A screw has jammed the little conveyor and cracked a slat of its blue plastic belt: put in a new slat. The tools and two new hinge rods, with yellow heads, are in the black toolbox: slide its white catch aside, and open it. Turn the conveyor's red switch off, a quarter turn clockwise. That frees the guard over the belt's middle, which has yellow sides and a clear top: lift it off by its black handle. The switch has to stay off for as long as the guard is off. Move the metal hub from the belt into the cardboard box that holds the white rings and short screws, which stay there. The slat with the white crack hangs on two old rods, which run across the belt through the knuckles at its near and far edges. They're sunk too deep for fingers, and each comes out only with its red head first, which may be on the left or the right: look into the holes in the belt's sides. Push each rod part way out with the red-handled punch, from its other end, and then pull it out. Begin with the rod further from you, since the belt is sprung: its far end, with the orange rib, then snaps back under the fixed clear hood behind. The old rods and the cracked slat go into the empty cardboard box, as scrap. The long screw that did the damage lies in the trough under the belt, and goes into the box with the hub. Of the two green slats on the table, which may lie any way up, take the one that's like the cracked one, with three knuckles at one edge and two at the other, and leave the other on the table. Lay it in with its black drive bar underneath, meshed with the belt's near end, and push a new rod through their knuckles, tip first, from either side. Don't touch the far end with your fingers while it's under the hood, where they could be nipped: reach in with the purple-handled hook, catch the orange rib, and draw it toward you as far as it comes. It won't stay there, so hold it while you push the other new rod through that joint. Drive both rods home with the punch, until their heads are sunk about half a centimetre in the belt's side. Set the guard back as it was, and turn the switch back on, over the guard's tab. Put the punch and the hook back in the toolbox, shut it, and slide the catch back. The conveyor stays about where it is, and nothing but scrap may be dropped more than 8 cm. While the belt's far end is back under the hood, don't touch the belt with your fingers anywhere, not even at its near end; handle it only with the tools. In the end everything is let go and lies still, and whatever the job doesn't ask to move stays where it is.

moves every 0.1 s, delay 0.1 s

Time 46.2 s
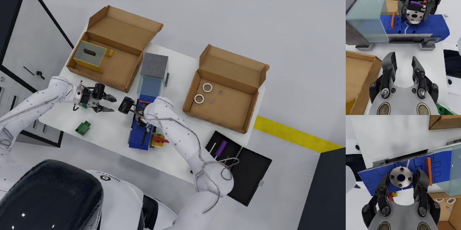C575 R469800328461590518542500591062e539742255 L440805341589541483481500402041e342748290

R498500499500500500482
R498500499500500500482
R499501500500500500482
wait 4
R499493499
R499486499
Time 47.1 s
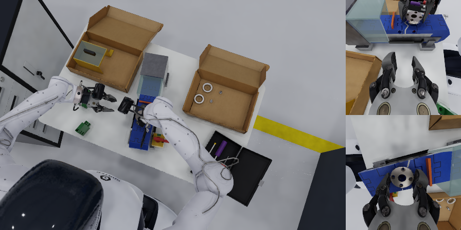C575 R469800328462591518542500591059e539742255 L440805341589541483481500402041e342748290

R521475504500512500490
R545467508501525500490
R563474510501529500490
R564484509501526500490e531485476
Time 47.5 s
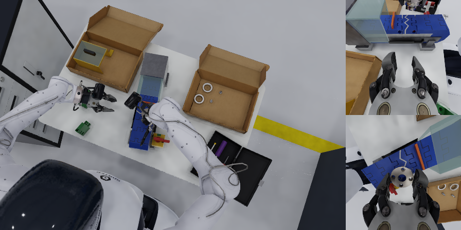C575 R479791329466591525561501579059e545740251 L440805341589541483481500402041e342748290

R568499509501525500490e527488476
R572506511501525499490
R573511510500525499490
R572511510500525500490
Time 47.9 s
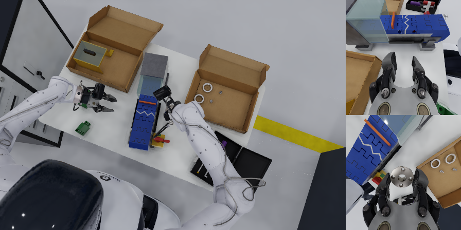C575 R506791333478590536585500552059e555737242 L440805341589541483481500402041e342748290

R572510510500525500490
R572510509500525500490
R571510509500525500490
R571511509500525500490
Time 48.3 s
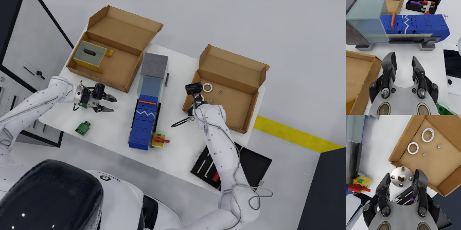C575 R534796338492591542598500519059e558737237 L440805341589541483481500402041e342748290

R570514509501525500490
R569517509501525500490
R545530506500524500490
R523540504500524500490
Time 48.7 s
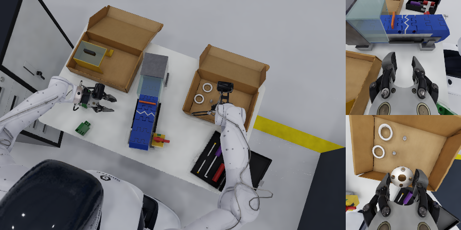C575 R561804341508590543599500483059e557738237 L440805341589541483481500402041e342748290

R503551501499513501490
R500553500499504501490
R501537499e483517507
R500521499e489511503
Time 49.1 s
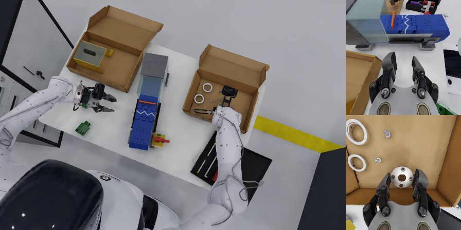C575 R565823342514590540595500468059e550745242 L440805341589541483481500402041e342748290

R499506502
hold
hold
hold
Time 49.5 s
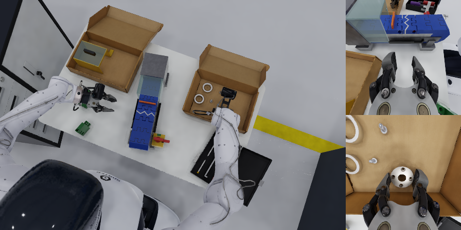C575 R565826342514590540594500467059e547747243 L440805341589541483481500402041e342748290

R500501499500500500514
R500501499500500500512
R500501499500500500510
hold
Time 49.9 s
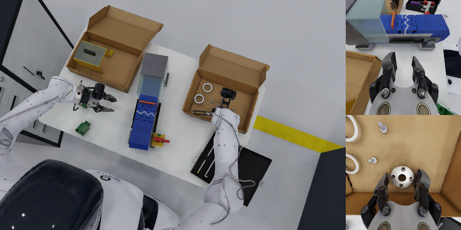C575 R565826342514590540594500467070e548747242 L440805341589541483481500402041e342748290

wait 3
R501477499
R501455498
R500440486488501502500
R498438471474503505500
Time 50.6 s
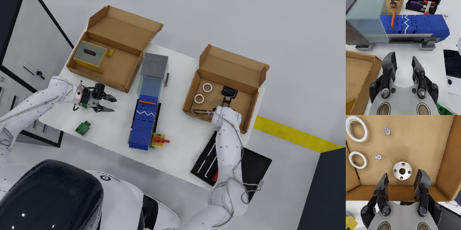C575 R564817339513593535594499467070e551743241 L440805341589541483481500402041e342748290

R498438460465503506500
R497443452460503507500
R497459446465503502488
R506466429463504497488e484402531
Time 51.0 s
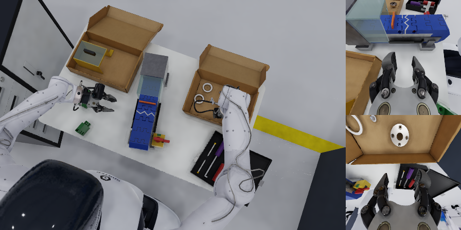C575 R558799324502600493594496467069e553725251 L440805341589541483481500402041e342748290

R515477414472507489479e502408503
R520488404481510483485e517419479
R520510394496512477478e536437448
R514530395509509476486e545472428
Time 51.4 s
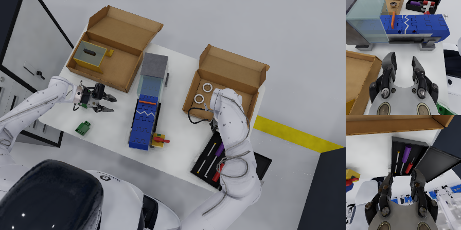C575 R558796303512595472591478465044e555703251 L440805341589541483481500402041e342748290

R498543413517505482491e542507426
R490548430520502486500e519494461
R490530459510500494500
R501511483505500495500e496486505
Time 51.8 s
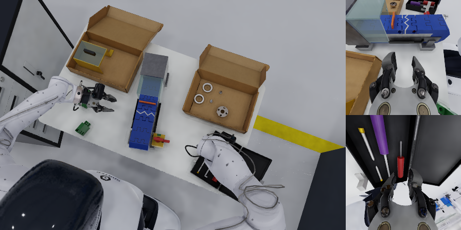C575 R558811275531594489582468452032e567699231 L440805341589541483481500402041e342748290

R504501492501500497500
R501498501
R500499501
hold
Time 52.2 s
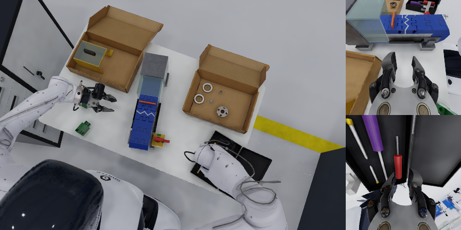C575 R559813272535593491580466452032e566697232 L440805341589541483481500402041e342748290

hold
R500499502
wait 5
R499514501502501503500
R498528502503501505500
R502532496501502503500
R505528495
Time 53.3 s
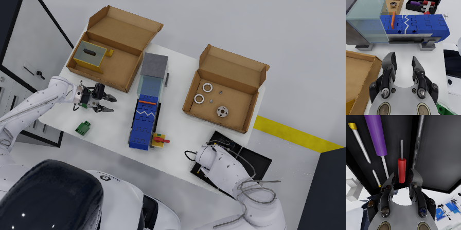C575 R559819273531595495581471450032e566700232 L440805341589541483481500402041e342748290

R503516497499500501477e496504510
R500506498499499501477e496497509
R502500500500499499486
R501500499500500499489
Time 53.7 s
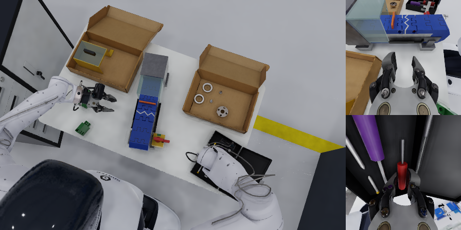C575 R559824273530595494581472449021e565702235 L440805341589541483481500402041e342748290

R500500499500500500489
R499501499500500500489
hold
hold
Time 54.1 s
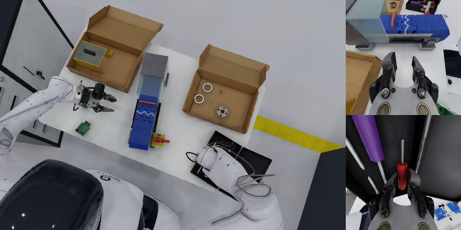C575 R560824273530595494581471449021e565702235 L440805341589541483481500402041e342748290

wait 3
R500492500 L505491500489495495500
R500484500 L511482500478490490500
R499464504 L512481499474489488500
R497450507501499501490e496459489 L512482498474490489500e499494505
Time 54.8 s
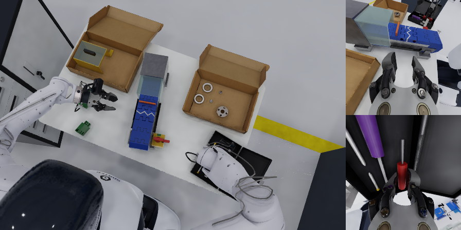C575 R559820272530595493581471449022e565699233 L443799341595528485490481402041e343748290

R487442521504498505490e493454491 L512482498474490490500e498492505
R479442530505498507490 L512481498474490490500
R474444537506497508490 L514479496474490489500
R471446538506497508490 L515477497474490489500
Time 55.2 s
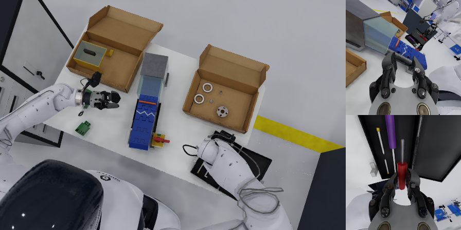C575 R552799279521598497584480450022e563684230 L449790341600507494499446416041e342746291

R468452540507497509490 L518476495474491488500
R465459543508497510490 L520475494474491488500
R463468546508496511490e488488514 L522477493474490489500
R459474549508496513490e488494519 L523478493474490489500
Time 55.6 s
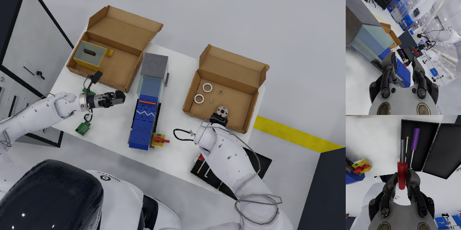C575 R538782294507600506588497452022e560677230 L456779341599490511499419442041e341746290

R458479550508496513490 L524481492474491488500
R456483550507496513490 L524483493474491487500
R455485550507496513490 L525487493473490488500
R454485551508496514490 L526490492474490488500
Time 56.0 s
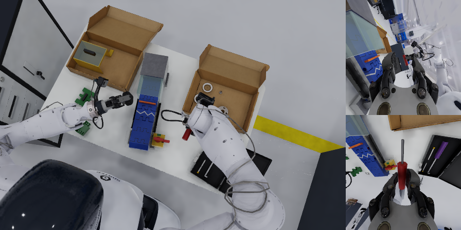C575 R520773314487598517589519458021e556678239 L465772341593482532490404475041e342750288

R454486549507496514490e492522527 L540487491475490488500e525532490
R454486549507496514490e490525528 L553486490474490488500e540540490
R453485550507496515490 L535487492485495491500
R453485550507496514490 L511494495496499496500
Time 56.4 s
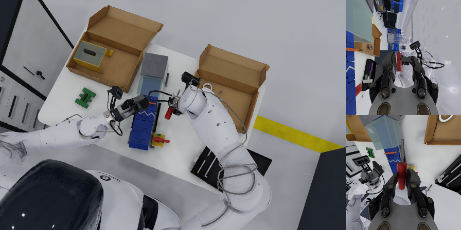C575 R502767334466591526585541466021e551685250 L481767338584483551476403507041e351760285

R472492530504498508490
R491498509e498509505
Re503505499
hold
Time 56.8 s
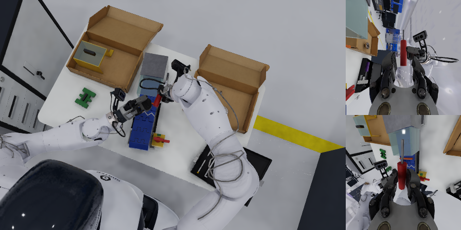C575 R492764344457586528581550471021e547689257 L482767338584483552475404509041e353762284

hold
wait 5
L511497495
L522494490499500501500
L525493488
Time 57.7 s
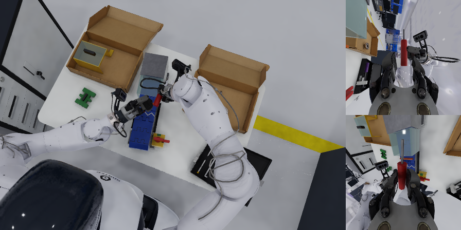C575 R493764344457586529581550471021e547690256 L485766337583483553475404509041e355763284

L521491489
L512495494500501500469
L504498497500501500469
L501500499500500500479
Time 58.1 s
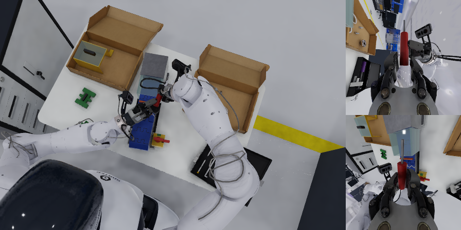C575 R493764344457586529581550471022e547690256 L491764334584484552475404510028e360765285

L501500499500500500485
L500500499500500500485
L500500499500501500485
hold
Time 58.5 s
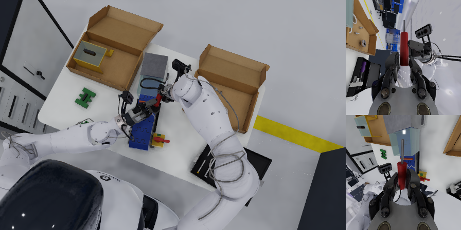C575 R493764344457586529581550471021e547690256 L491764334584484552475404510025e360765285

hold
hold
hold
R500500500500500500517
R500500500500500500517
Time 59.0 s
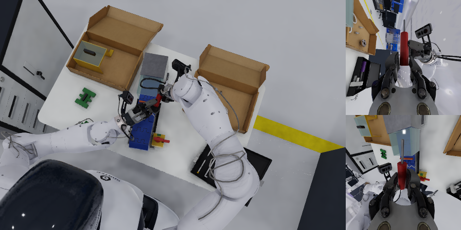C575 R492764344457586529581550471023e547690256 L491764334584484552475404510025e360765285

R500500500500500500513
hold
hold
hold
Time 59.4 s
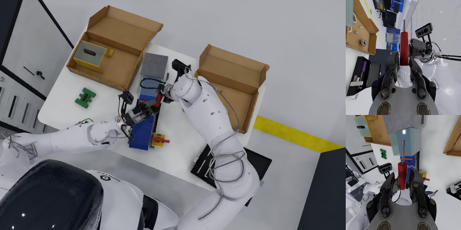C575 R492764344457586529581550471037e547689256 L492764334584484552475404510025e360765285

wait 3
R508487497
R515474493
R518485494510495499500
R514506493518489498500
R511525488519486498496
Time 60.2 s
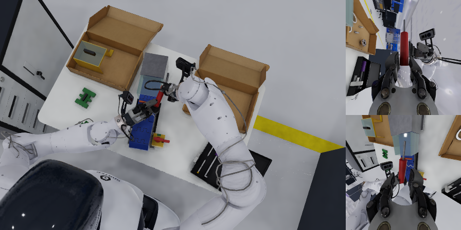C575 R497758343456583535583552481037e552688251 L492764334584484552475404510025e360765285

R509531488519485499500
R509535488519486499494e521529480 L488504503510504506490
R510537488520486499500e519531481 L476508505520509511490
R507536488520486500495 L469513508523510513490
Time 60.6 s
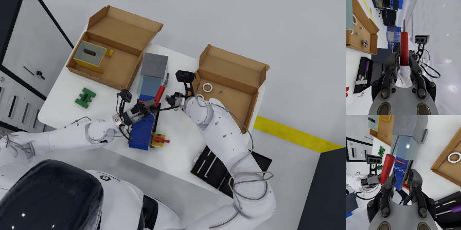C575 R501769340449571549585551516032e560695243 L489765334587483546480402501025e356762286

R508537488520486499500 L470514507523511514490
R507538489520486498495 L470514507523511514490
R507537491519486498500 L469513508523510513490
R505535493519485498500 L469514508522510513490
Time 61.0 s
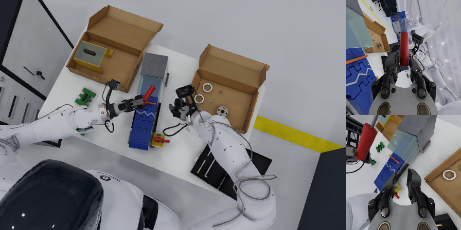C575 R503781336438554557578539549026e563706239 L476770336596488526496405470025e346751290

R505534495520486498500e496535503 L470514508522510514490
R501534496520486499500e492539506 L470514509523510514490
R499533498520486500500 L469513509523511513490
R498534499520485499500 L469514509523510513490
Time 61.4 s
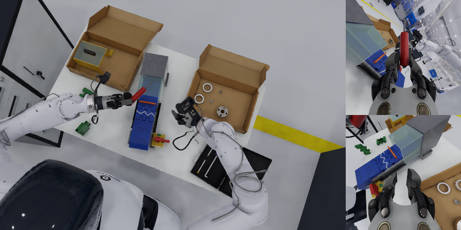C575 R505793335427538556565517574025e561719241 L464775338600501508505420440025e340743291

R498536499521485498500 L469513510523510513490e492490499
R498524499511492499500 L469512509522510513490
R497511499 L468511511522510513490
L468512510523510513490
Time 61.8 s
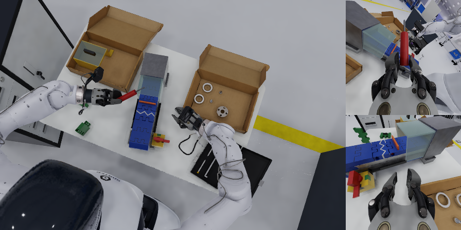C575 R505803334419527551553499585025e554731246 L450781341598519495506446416025e337738291

L468511511523510512490
L467516510523510513490
L466519511523510513490
L474523508522510512490
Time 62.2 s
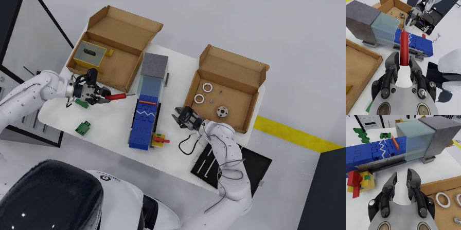C575 R505803334419527551553499585025e554731246 L437788345591541489498479402025e335735291

L481527506521510512490
L491540501519510511490
L497550500519509510490
L510535495510505506490
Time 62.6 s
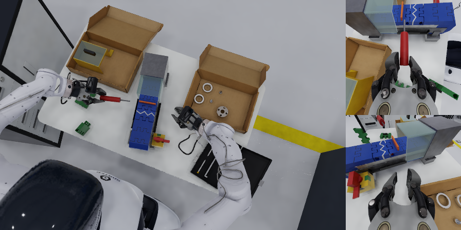C575 R505803334419527551553499585025e554731247 L430801348581559493485509402025e335735291

L522512493e509504507
L518500495e505499507
L507500497
L500502499
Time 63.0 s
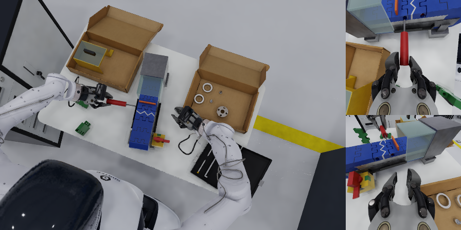C575 R505803334419527551553499585025e554731247 L435806347579562494482513403025e338738292

hold
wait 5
L503500499
L505499498499501499490
L509499497
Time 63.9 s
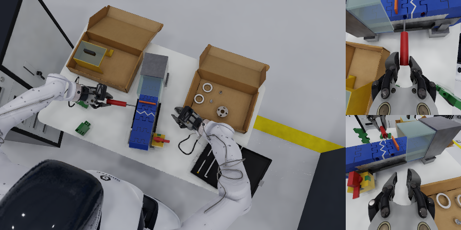C575 R505803334419527551553499585025e554731247 L435806346578562494482513403025e338738293

L510500499
L510500499
L510499498e503495507
L510499498e503494507
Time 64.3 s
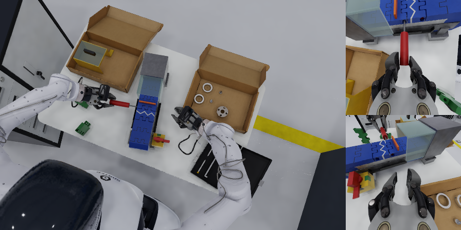C575 R505803334419527551553499585025e554731247 L439807346579561493481513403025e340739294

L510498497
L508498497
L506498497
L506497497
